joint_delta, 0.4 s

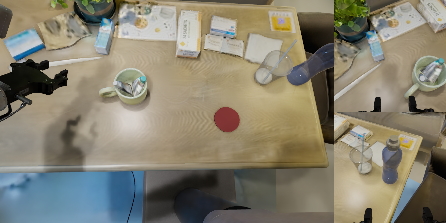R joints -51 30 76 -128 32 44 67, 258 -429 311, 76 31 -56, 39 -92 2, 70. L joints 25 49 -50 -116 -13 58 -70, 374 413 257, 65 -33 -68, -47 -88 -1, 39. Camera 154 204 707, 27 -8 -96, -3 -100 8

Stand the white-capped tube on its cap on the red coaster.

L410704793638338423567499
